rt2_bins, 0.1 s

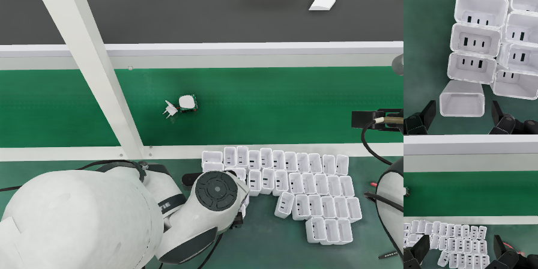R 345 -322 388, 47 0 -88, -2 -100 -1, 89. L 217 -23 44, 0 1 -100, 7 -100 -1, 79. Camera 71 1 951, 41 -1 -91, -2 -100 0

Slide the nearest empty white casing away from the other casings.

0 128 128 128 128 128 128 0 129 129 128 128 126 128 143
